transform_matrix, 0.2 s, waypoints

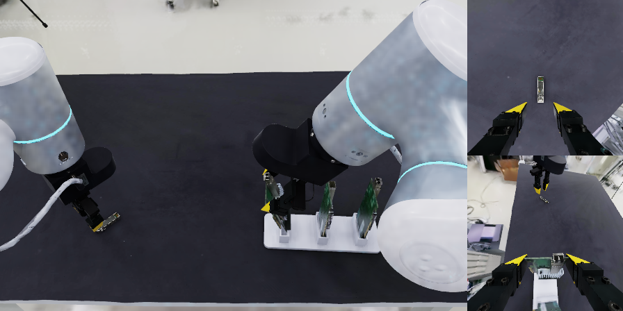R 502 -51 170, 19 43 -88, 98 -12 16, 63. L 544 304 53, 0 0 -100, -74 -68 1, 42. Camera 110 12 696, 67 0 -74, -4 -100 -3
right matrix: 0.040 0.980 0.194 0.502 0.892 -0.122 0.435 -0.051 0.450 0.155 -0.880 0.170; gripper: 0.063
left matrix: 0.676 -0.737 -0.003 0.544 -0.737 -0.676 -0.005 0.304 0.001 0.006 -1.000 0.053; gripper: 0.042

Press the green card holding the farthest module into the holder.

right matrix: 0.039 0.980 0.193 0.502 0.893 -0.121 0.434 -0.051 0.449 0.156 -0.880 0.170; gripper: 0.046
left matrix: 0.674 -0.739 -0.001 0.545 -0.739 -0.674 -0.005 0.303 0.002 0.004 -1.000 0.054; gripper: 0.043
